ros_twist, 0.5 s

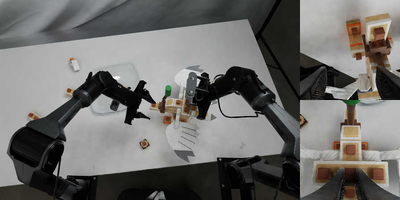R 248 -150 175, 14 48 -87, 96 -29 0, 13. L 247 -1 142, -20 -63 -75, 90 -43 12, 57. Camera -20 -13 840, 40 1 -92, -11 -99 -6

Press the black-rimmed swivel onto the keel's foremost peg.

right_twist: {linear: {x: 0.000, y: 0.000, z: 0.000}, angular: {x: 0.00, y: 0.00, z: 0.00}}
right_gripper: {position: 0.000}
left_twist: {linear: {x: -0.086, y: 0.060, z: -0.039}, angular: {x: 0.20, y: -0.17, z: -0.58}}
left_gripper: {position: 0.056}
